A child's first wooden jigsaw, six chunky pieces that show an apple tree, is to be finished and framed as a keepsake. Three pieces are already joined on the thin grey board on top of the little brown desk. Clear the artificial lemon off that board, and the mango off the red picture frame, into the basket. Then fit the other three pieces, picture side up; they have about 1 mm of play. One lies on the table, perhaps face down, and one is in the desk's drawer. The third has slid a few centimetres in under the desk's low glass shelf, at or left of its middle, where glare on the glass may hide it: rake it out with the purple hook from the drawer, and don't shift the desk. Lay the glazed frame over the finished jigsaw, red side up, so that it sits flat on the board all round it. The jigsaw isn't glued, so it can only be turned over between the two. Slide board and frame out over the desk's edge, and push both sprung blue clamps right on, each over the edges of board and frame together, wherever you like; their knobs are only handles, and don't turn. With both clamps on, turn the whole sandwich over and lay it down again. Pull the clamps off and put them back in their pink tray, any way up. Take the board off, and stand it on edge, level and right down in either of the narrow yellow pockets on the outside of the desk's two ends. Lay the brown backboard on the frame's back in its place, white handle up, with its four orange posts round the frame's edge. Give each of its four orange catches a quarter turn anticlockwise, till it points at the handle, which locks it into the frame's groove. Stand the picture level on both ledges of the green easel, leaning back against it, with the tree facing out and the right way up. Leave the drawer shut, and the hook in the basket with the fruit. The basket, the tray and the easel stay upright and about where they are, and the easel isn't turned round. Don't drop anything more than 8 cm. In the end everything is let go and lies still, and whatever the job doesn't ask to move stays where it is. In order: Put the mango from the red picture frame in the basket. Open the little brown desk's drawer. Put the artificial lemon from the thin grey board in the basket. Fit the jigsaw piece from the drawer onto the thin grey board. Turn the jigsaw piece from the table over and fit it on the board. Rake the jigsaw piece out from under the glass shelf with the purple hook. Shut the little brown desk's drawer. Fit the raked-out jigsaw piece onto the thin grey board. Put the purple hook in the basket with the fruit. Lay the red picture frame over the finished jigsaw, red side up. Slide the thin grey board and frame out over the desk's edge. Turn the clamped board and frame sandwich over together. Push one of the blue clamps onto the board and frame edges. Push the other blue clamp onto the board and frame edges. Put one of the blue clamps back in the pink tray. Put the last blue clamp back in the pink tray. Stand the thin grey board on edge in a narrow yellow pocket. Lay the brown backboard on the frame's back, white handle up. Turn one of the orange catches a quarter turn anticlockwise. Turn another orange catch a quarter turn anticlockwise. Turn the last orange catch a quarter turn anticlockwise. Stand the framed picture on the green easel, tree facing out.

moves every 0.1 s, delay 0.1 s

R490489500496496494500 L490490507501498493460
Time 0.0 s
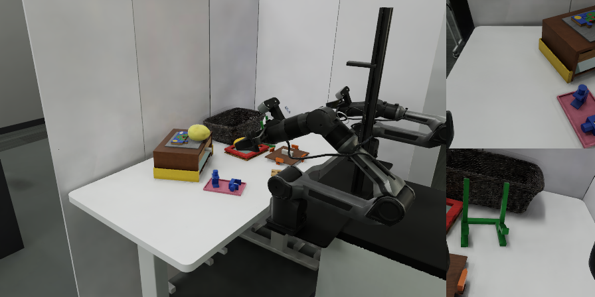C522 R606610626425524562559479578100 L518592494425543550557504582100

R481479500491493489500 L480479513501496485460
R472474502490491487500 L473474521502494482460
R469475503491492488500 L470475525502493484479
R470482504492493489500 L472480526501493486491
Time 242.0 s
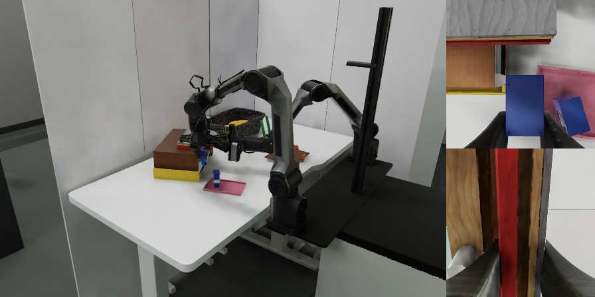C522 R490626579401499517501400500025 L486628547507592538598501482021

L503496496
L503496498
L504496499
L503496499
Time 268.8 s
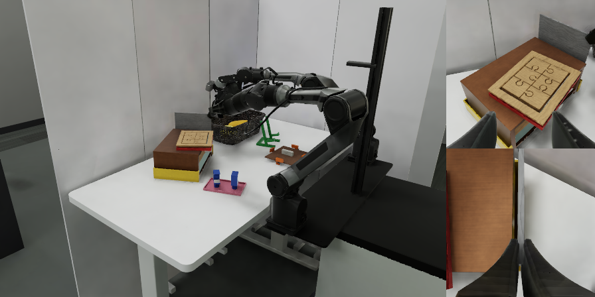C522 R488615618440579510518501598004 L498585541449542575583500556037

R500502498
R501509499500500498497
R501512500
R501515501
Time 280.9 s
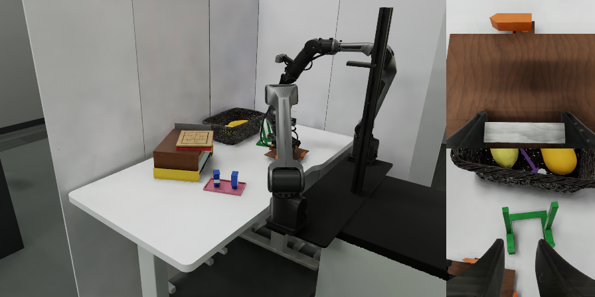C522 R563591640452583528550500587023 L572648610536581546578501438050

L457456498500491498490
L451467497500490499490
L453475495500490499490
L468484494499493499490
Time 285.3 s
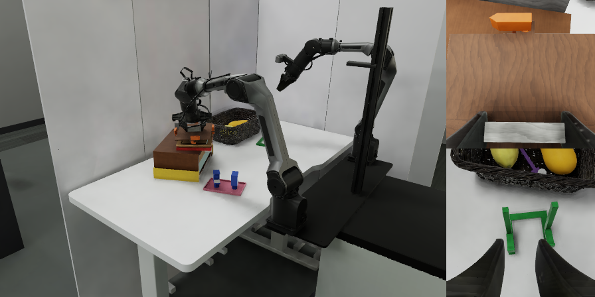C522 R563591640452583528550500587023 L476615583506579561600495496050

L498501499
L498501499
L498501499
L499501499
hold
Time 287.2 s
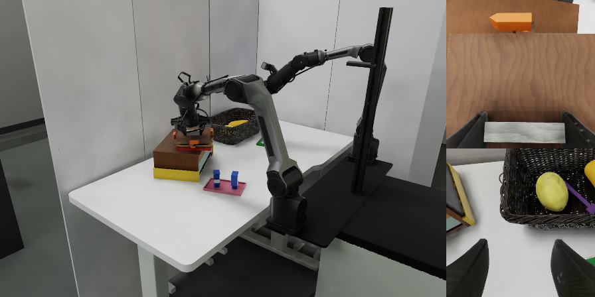C522 R539598634431569524555528579045 L475619582506579561600495497050

R462514484489505516500 L501501507501501501490
R468512486491504513500 L501500507
R468512484489505514500 L501500509
R467513482487505515500 L501500511
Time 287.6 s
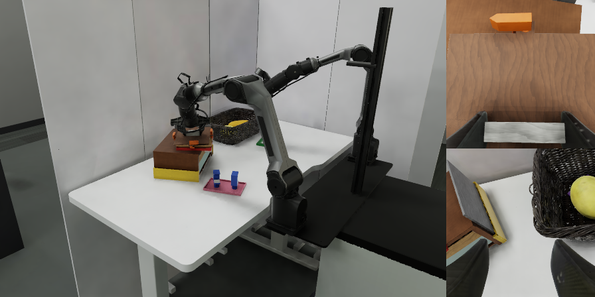C522 R528602630423560521554544572045 L475620583506578562600495498050

R474511485490504512500 L502500510
R474512483489503513500 L502500507
R473513479487504515500 L502500505
R471515474483504518500 L506499504
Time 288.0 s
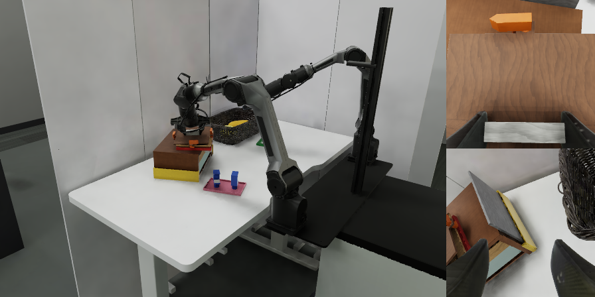C522 R521606625417553518550557565045 L475620584506578562600495497050

R472516472482504518500 L509498503
R476515471482503518500 L511498502
R478513470483502518500 L513498501
R482513470481502518500 L512498500
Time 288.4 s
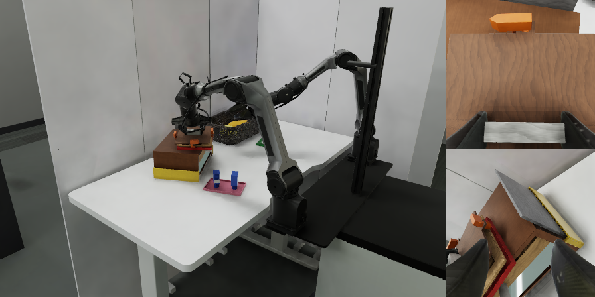C522 R512611615408538513539578549045 L476620585505578563600496497050

R485513470480502517500 L509498500
R490512470480501517500 L506498500
R493512470480500516500 L505498500
R496508480487500512500 L505498499
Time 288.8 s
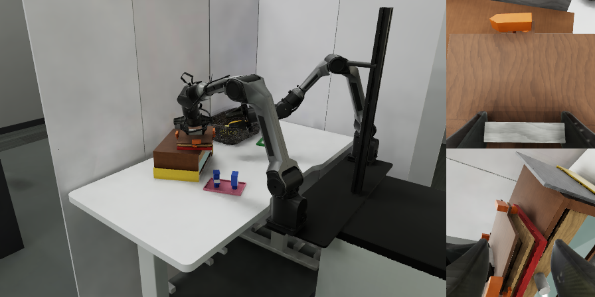C522 R507616604403523508525592530045 L477620585505578562600496497050

R498507482488500511500 L505500499498500501490
R500506484488500510500 L504502500497500502490
R501507483488499510500 L502503500497500502490
R501506488491499507500 L502502499
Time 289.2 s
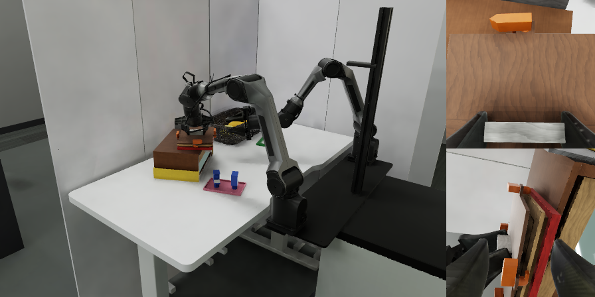C522 R506618598401512506513598516045 L478620586504579561600497497050

R501505490493499506500 L502502499499500502490
R502505491494499505500 L502503499
R502505490494499505500 L501503499498501502490
R502505490494499505500 L502503499
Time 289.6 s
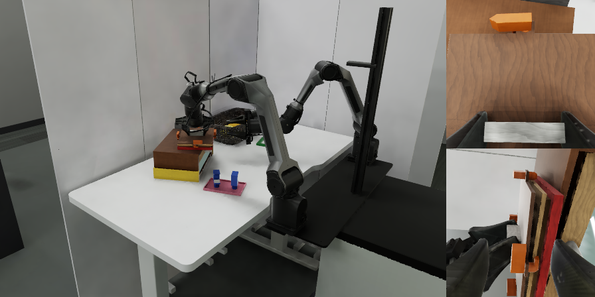C522 R507618595400507504507599509045 L478621586502580561600499497050

R502505491494499505500 L502503499
R503505492494499504500 L502503499498500501490
R503505493495500504500 L502503500
R502504495497500503500 L501503499
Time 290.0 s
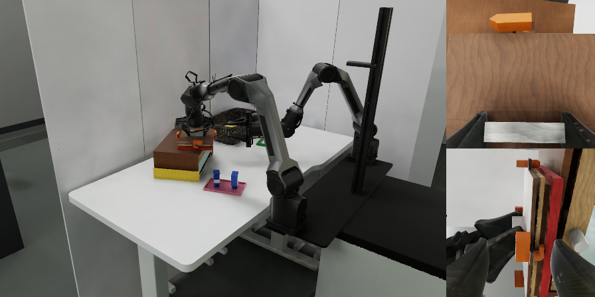C522 R507619592400502502502600502045 L478621585501580559600500497050

R501504498 L501502499
R501504500 L501502499
R500503500 L501502499
R500503500 L501502499
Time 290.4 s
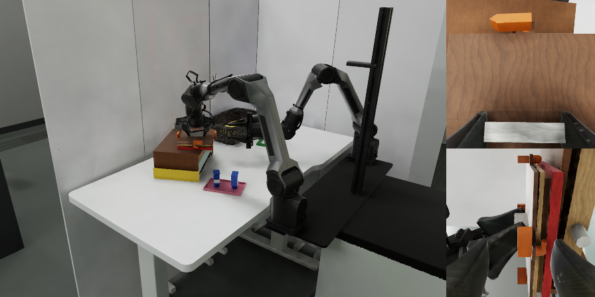C522 R508619591400500502500600500045 L478621585501581559600501497050

R500504500 L501502499
R500503500 L501502499
L501502499
L501502499
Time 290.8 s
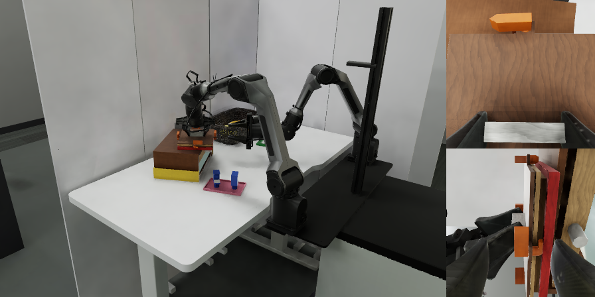C522 R508620591400500502500600500045 L478621585501581559600501497050

L501502500
L501502499
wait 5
L501501500499501499528
L501501500499501499528
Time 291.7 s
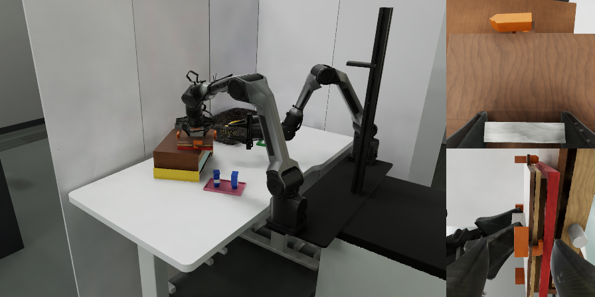C522 R508620591400500502500600500045 L478621585501581559600501497054

L501500500500501500519
L498498501
L498489500
L498479500
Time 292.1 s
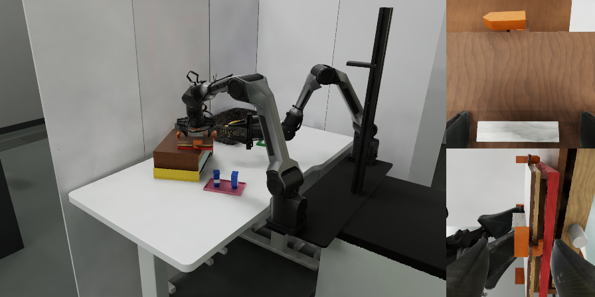C522 R508620591400500502500600500045 L479622585502581558600500496076

L499470498
L499463497500499501500
L501472482495497504500
L502485469490495506500
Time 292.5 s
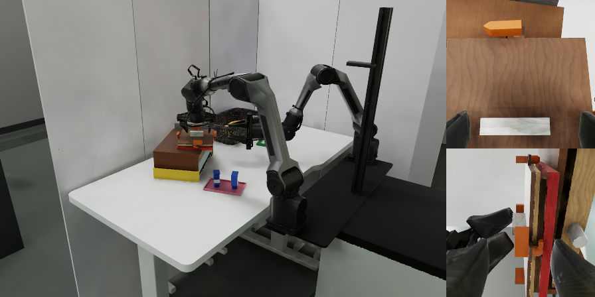C522 R508620591400500502500600500045 L480616584503583556600499496076

L503494469490495506500
L504499466488495506500
L504500466489495506500
L503498466490495506500
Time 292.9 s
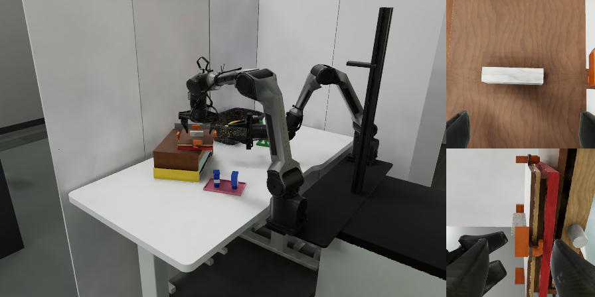C522 R508620591400500502500600500045 L481615574495589545600505501076

L501496478494496505500
L500495482495497505500
L500495484496497505500
L500495484496497505500
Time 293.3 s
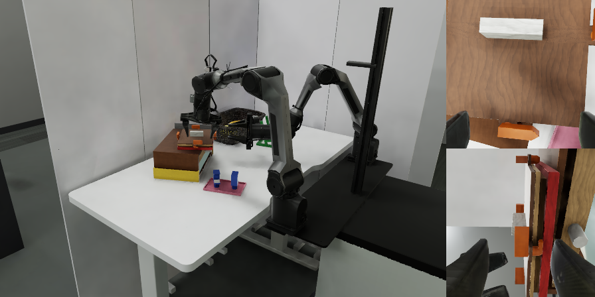C522 R508620591400500502500600500045 L482616566490592537600509504076

L500495485497497504500
L500495488498498504500
L500495490498498503500
L499495491498498503500
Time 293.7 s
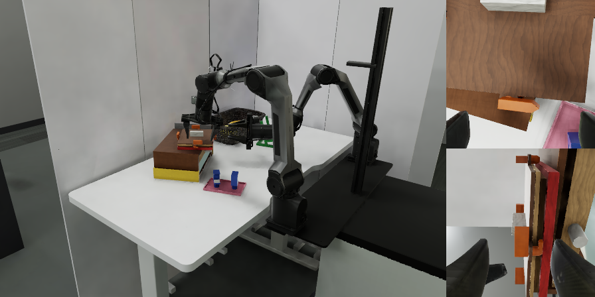C522 R508620591400500502500600500045 L482616560485594531599513506076

L499495491498498503500
L500495491499499503500
L500495494
L499494497
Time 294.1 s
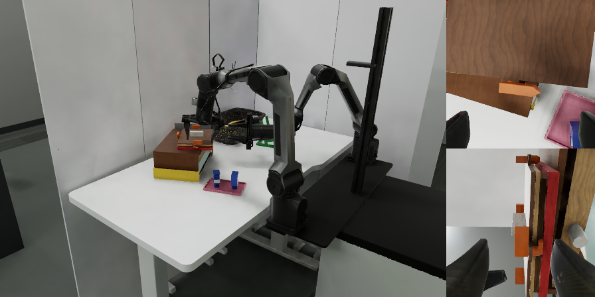C522 R508620591400500502500600500045 L482616557483595528599515507076

L498494500
L498494500
L498494500
L498494501
L498495501
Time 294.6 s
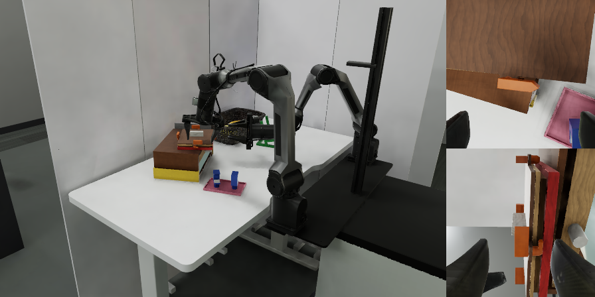C522 R508620591400500502500600500045 L483616557483594528599516506076

L498496501
L498497501
L499498501
L499498501
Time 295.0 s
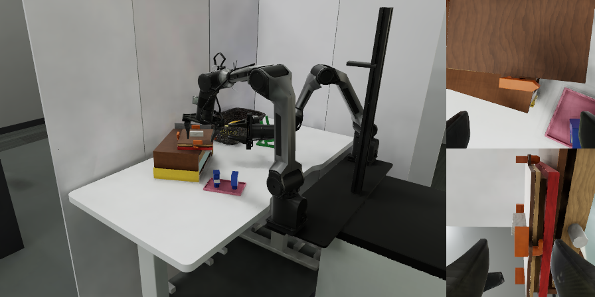C522 R508620591400500502500600500045 L483615557482594529598516507076

L499498501
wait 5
L499500501500500500460
L499500501500500500460
L499500500500500500460
L500501500499500500460
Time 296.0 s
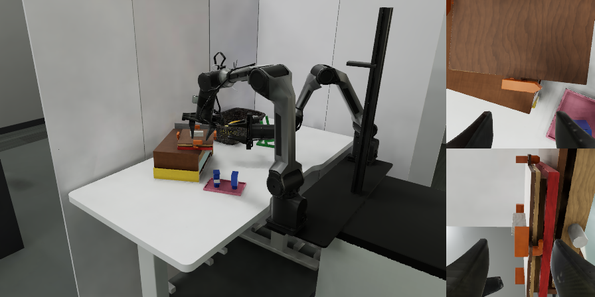C522 R508620591400500502500600500045 L482614557482594529598517507043

L500502500499500500470
L500501499500500500488
L501502500
L501502500
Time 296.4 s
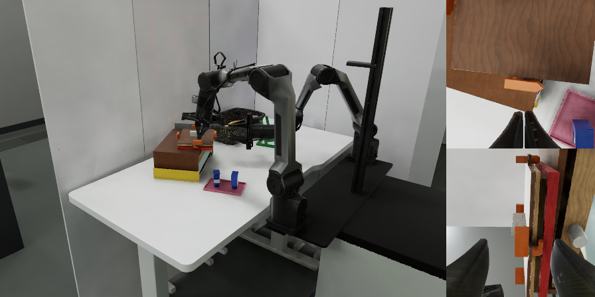C522 R508620591400500502500600500045 L482614557481594529598517507000

L501502500
L501502500
L501502499
L500505501
L498508502
L498513502
L498519502
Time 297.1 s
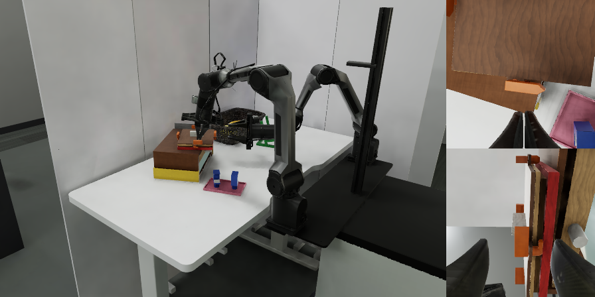C522 R508620591400500502500600500045 L482615558481594529598518507000

L499521504
L500519507
L502512512
L505506516
